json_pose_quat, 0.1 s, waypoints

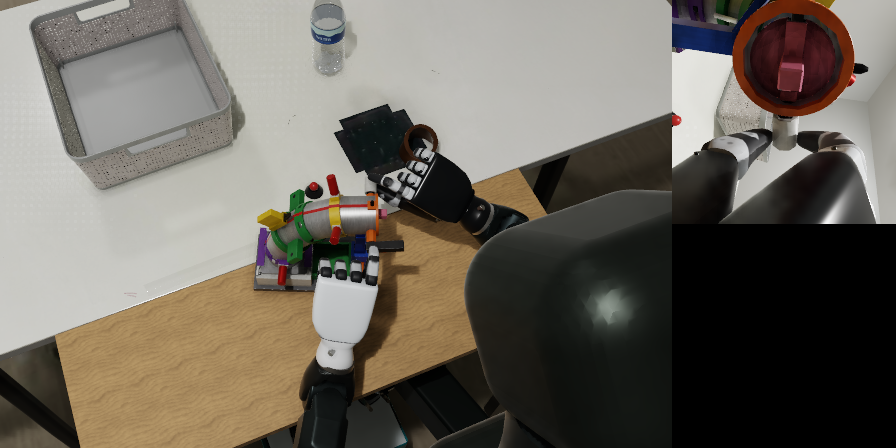R 516 -85 175, 60 80 -8, -6 14 99, 17, tips -21 56 216, -15 90 209, -21 60 145, -42 70 137, -64 81 133. L 405 -45 172, 62 -79 1, 3 3 100, 11, tips 25 102 182, 18 136 181, 26 99 132, 45 106 120, 66 117 112. Camera -4 184 1107, 44 -18 -88, -38 -93 0
{"right": {"position": [0.516, -0.085, 0.175], "rotation": [0.255, 0.186, 0.710, 0.630], "gripper": 0.017, "thumb": [-0.021, 0.056, 0.216], "index": [-0.015, 0.090, 0.209], "middle": [-0.021, 0.060, 0.145], "ring": [-0.042, 0.070, 0.137], "little": [-0.064, 0.081, 0.133]}, "left": {"position": [0.405, -0.045, 0.172], "rotation": [0.676, 0.660, 0.244, 0.218], "gripper": 0.011, "thumb": [0.025, 0.102, 0.182], "index": [0.018, 0.136, 0.181], "middle": [0.026, 0.099, 0.132], "ring": [0.045, 0.106, 0.120], "little": [0.066, 0.117, 0.112]}}

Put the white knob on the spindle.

{"right": {"position": [0.510, -0.084, 0.174], "rotation": [0.254, 0.185, 0.710, 0.630], "gripper": 0.000}, "left": {"rotation": [0.674, 0.662, 0.242, 0.221], "gripper": 0.000, "index": [0.018, 0.135, 0.181]}}
